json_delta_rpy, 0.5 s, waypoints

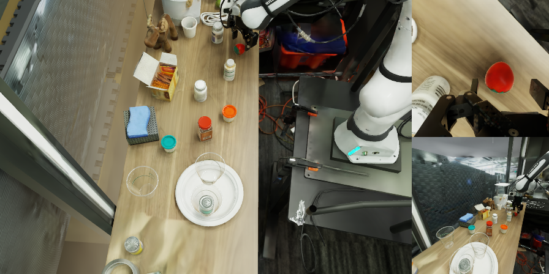R 470 -277 58, 0 1 -100, -77 64 1, 67. Camera 406 638 1105, 9 -42 -90, -98 -22 0

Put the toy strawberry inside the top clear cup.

{"arm": {"position": {"x": -0.3, "y": -1.7, "z": -18.4}, "rotation": {"roll": -0.6, "pitch": -0.4, "yaw": -1.2}}}
